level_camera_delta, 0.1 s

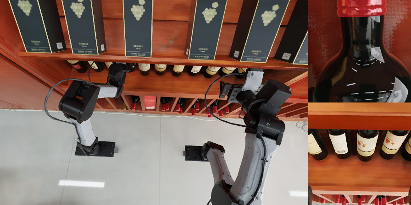R 337 533 272, 1 55 84, 100 1 -2, 98. L -156 667 538, 10 -2 100, 100 -1 -10, 88. Camera 837, 1 94 33, 100 -1 0

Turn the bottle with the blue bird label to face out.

R500500500 L502510506498500501501
